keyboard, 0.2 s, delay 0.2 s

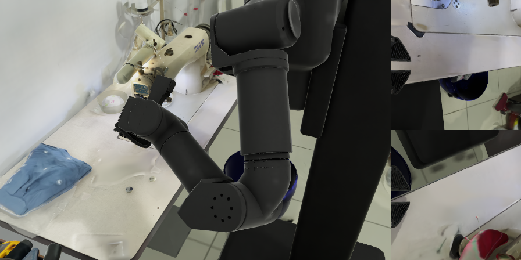R 211 773 1388, -41 84 -37, -67 0 74, 15. L -60 688 861, 32 75 58, 87 0 -49, 13. Camera 794, 0 60 80, 100 0 0

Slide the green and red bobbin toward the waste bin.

R> d4 r15 s4 x1 L> x1
